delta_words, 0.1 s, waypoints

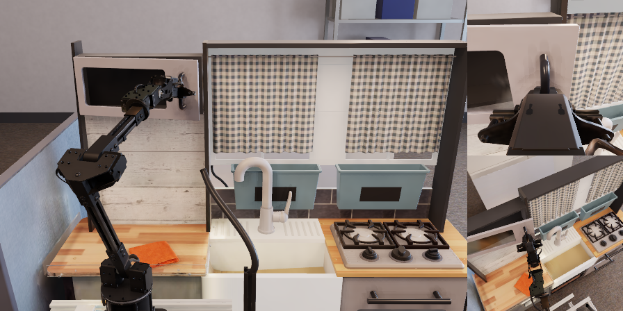R -130 239 1104, 24 21 95, 97 0 -25, 10. Camera 659, 0 34 94, 100 0 0

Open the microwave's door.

R left 16 up 2 near 36 tipaway 0 close 10
